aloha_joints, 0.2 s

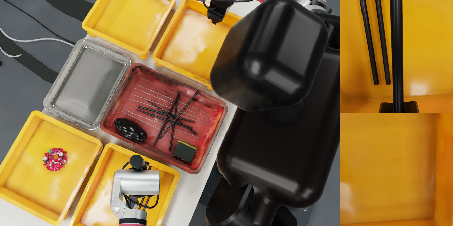R joints -12 -44 -20 -112 -45 108 -80, 252 -424 156, -1 -3 -100, -9 -100 3, 45. L joints -48 77 -59 -125 56 72 -66, 243 261 112, 1 3 -100, 100 0 1, 7. Camera 166 204 1104, 9 -20 -97, -91 -42 0
[-0.845, 1.343, -1.028, -2.175, 0.977, 1.256, -1.156, 0.16, -0.209, -0.773, -0.346, -1.947, -0.793, 1.878, -1.390, 1.00]

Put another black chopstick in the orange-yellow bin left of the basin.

[-0.774, 1.297, -1.066, -2.001, 0.921, 1.136, -1.108, 0.00, -0.209, -0.773, -0.346, -1.947, -0.793, 1.878, -1.390, 1.00]
